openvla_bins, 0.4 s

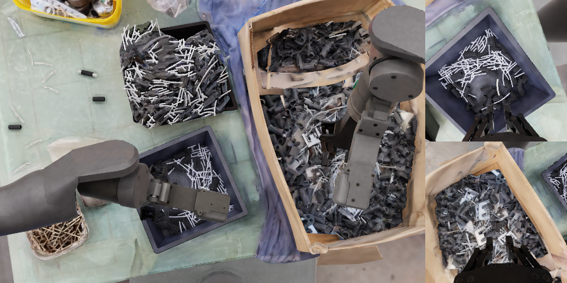R 195 20 888, -6 44 89, -98 -21 3, 19. L -83 94 981, 18 18 97, -20 97 -15, 16. Camera 1059, 0 -15 -99

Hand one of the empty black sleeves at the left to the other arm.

128 129 130 127 128 128 71 111 120 122 128 124 125 57
